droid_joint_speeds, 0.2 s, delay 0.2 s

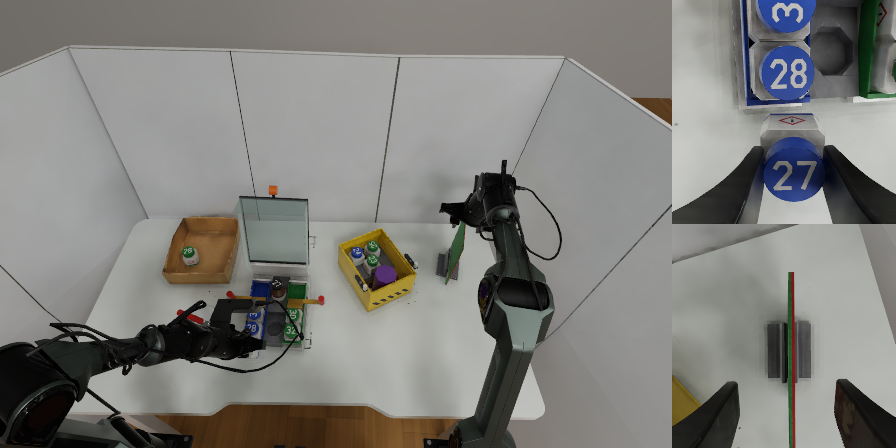R joints -9 121 -115 -3 67 9, 509 -395 217, 34 -9 -94, -28 -96 -1, 54. L joints -30 86 -27 -2 13 -27, 228 161 91, 32 -22 -92, -9 -97 20, 33. Camera -103 -45 923, 65 -1 -76, 1 -100 2

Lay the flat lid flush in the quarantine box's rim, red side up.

[0.00, -0.01, 0.05, -0.01, -0.07, 0.00, 0.47, 0.00, 0.00, 0.00, 0.00, 0.00, 0.00, 1.00]
